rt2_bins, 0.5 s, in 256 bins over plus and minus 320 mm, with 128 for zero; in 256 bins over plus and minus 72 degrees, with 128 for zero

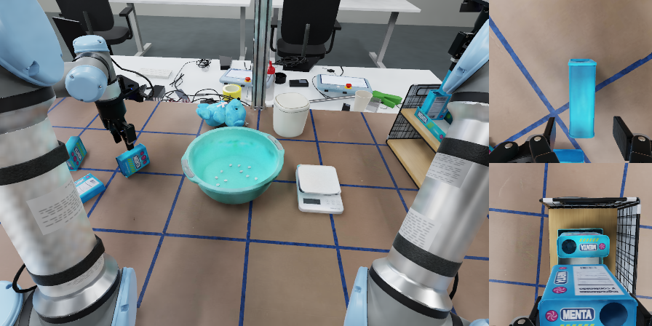R 700 -603 352, 0 0 -100, 14 -99 0, 81. L 560 415 120, 0 1 -100, -53 -85 -1, 61. Camera -111 -18 674, 74 5 -67, 7 -100 1

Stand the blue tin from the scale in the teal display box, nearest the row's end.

0 128 128 127 128 128 128 138 128 128 128 128 128 128 78
